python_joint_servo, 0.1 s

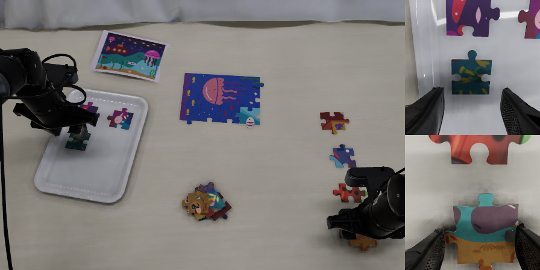R joints -20 90 -26 -1 29 -1, 188 -307 16, 1 -1 -100, 3 -100 1, 60. L joints -2 116 -76 -7 54 14, 382 283 56, 3 -7 -100, -17 -98 6, 53. Camera 4 -1 754, 47 0 -88, 1 -100 0
right.servo_j([-0.352, 1.579, -0.447, -0.014, 0.503, -0.010])
right.gripper.move(0.060)
left.servo_j([-0.033, 2.025, -1.321, -0.125, 0.946, 0.240])
left.gripper.move(0.053)

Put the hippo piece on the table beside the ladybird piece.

right.servo_j([-0.347, 1.588, -0.445, -0.023, 0.502, 0.002])
right.gripper.move(0.056)
